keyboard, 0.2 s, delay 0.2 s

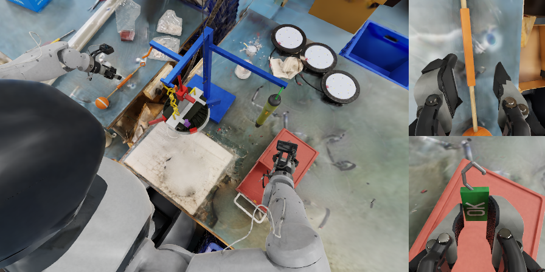R 345 829 206, 38 45 81, 92 -23 -31, 24. L -454 906 620, 44 88 21, 79 -26 -55, 35. Camera 992, 0 95 31, 100 0 0

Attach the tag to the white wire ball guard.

R> a73 r13 w8 i5 q12 j4 x24
